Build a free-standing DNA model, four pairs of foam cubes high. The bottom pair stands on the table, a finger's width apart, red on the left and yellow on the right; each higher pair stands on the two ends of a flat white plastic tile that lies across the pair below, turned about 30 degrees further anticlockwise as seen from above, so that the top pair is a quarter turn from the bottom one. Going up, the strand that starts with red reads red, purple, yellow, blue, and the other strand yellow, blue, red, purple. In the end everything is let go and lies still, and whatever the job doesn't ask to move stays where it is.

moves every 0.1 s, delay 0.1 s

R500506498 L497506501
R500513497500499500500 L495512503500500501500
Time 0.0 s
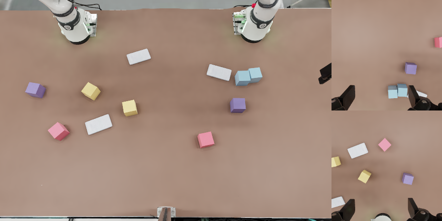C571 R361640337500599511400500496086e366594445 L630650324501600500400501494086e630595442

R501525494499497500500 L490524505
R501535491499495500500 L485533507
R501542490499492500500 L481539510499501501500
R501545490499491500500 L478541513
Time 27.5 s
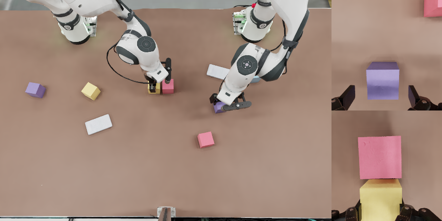C571 R482756372501600500500500400054e402616419 L570747344500600501401500484086e615605422

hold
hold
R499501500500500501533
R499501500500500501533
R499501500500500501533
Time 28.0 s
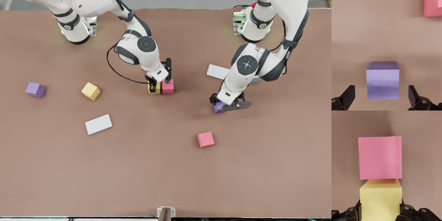C571 R482756372500600500500500400058e402616419 L570747344500600501401500484086e615605422

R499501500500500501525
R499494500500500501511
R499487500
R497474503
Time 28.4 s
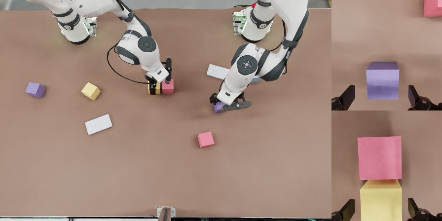C571 R482757372500600500500500400087e402616418 L570747344500600501401500484086e615605422

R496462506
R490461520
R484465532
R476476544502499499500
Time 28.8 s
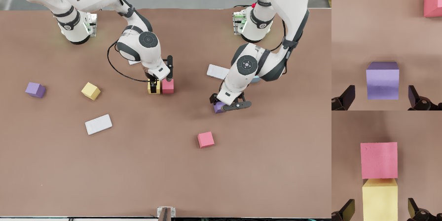C571 R483749372499600498501498400087e401613422 L570747344500600501401500484086e615605422

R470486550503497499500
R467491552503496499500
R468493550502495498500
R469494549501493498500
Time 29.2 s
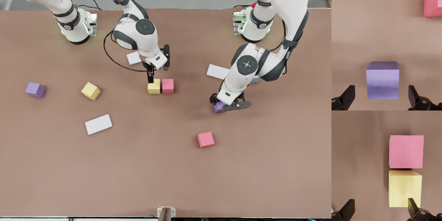C571 R478746385498600499504499400087e397607429 L570747344500600501401500484086e615605422

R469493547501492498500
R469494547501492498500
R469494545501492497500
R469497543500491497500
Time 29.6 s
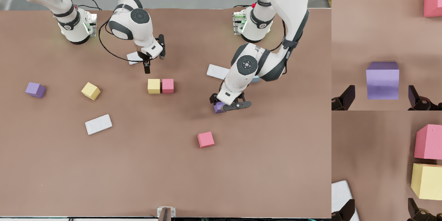C571 R473747398498600500510500401087e394602435 L570747344500600501401500484086e615605422

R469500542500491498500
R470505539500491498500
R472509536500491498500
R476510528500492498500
